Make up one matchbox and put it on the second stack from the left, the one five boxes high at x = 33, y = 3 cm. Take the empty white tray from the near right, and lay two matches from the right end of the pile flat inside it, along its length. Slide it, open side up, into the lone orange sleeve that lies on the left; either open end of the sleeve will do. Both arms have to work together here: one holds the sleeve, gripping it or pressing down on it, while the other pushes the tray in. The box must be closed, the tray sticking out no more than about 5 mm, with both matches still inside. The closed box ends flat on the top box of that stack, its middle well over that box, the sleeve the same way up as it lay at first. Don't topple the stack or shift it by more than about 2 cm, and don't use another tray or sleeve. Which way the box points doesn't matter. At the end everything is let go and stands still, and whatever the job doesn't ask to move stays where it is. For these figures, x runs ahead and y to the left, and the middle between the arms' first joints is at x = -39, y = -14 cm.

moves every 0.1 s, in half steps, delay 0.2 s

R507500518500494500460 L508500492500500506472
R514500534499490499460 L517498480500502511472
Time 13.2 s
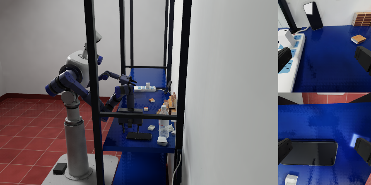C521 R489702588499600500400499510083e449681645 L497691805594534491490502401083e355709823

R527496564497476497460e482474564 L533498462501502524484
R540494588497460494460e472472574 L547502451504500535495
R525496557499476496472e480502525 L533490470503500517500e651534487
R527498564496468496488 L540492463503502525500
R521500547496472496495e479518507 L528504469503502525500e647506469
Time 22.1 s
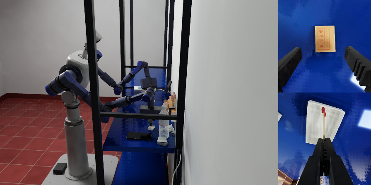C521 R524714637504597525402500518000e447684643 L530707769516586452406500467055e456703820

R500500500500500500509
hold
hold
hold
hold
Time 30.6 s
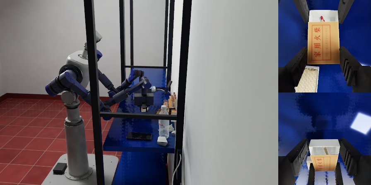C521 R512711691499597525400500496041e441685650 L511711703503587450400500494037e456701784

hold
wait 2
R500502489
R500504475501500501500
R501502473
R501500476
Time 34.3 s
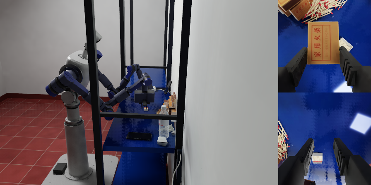C521 R512702682498597525400499497025e446683644 L526699725535587465430500429037e455701786

Re504502487 L599480531501438499500
Re504502487 L602482523499448499500
L600484518500458500500
L574486511503476500500
L547490507501488499500
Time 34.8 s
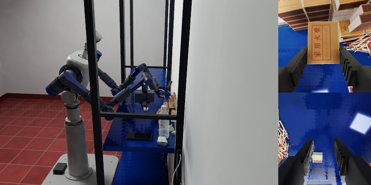C521 R512701682499597525400500496025e447683643 L550696733548587490480499402037e463692779

L523494503
L504498501
hold
hold
hold
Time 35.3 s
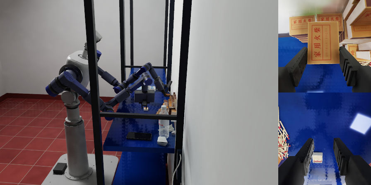C521 R512701682499597525400500496025e447683643 L559693734550587494489500401036e469686777

L511504494
L523506489
L534512486
L542516486
L528518492
L514520497
L507516499
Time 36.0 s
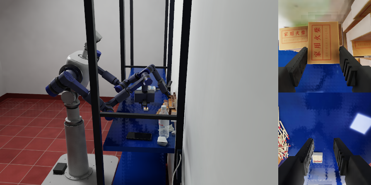C521 R512701682499597525400500496025e447683642 L567697731550587495489500401036e471682776

L503514503
L501506504
hold
hold
hold
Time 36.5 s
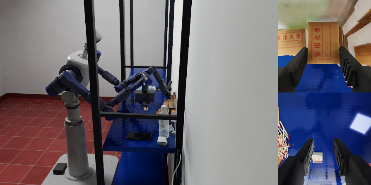C521 R512701682499597525400500496025e447683642 L568699731550586494489500401036e471682776

L500500500501500501514
L500500500501500501510
hold
hold
hold
hold
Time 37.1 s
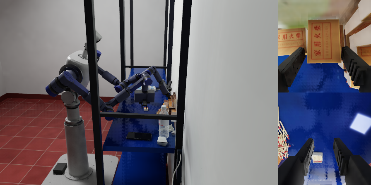C521 R512701682499597525400500496025e447683642 L568700731549587495489500401047e471682776

L493492501
L487484501
L470472504
L455464506
L451462507
L448468510
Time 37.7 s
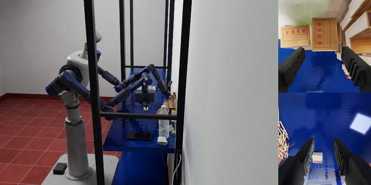C521 R512701682499597525400500496025e447683642 L565696732549587495489500401047e471683776

L462476507
L476486504
L489494503
hold
hold
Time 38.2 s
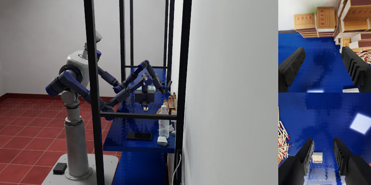C521 R512701682499597525400500496025e447683642 L554688734549587494489500401047e468685776

hold
hold
hold
hold
hold
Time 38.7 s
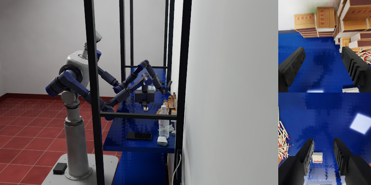C521 R512701682499597525400500496025e447683642 L554688734550587494489500401047e468685776

hold
hold
hold
hold
hold
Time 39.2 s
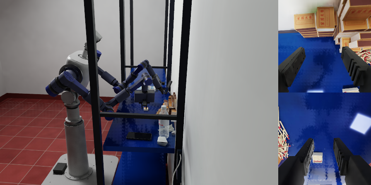C521 R512701682499597525400500496025e447683642 L554688734550587494489500401047e468685776

hold
hold
hold
hold
hold
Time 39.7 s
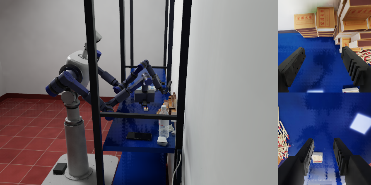C521 R512701682499597525400500496025e447683642 L554688734550587494489500401047e468685776

done
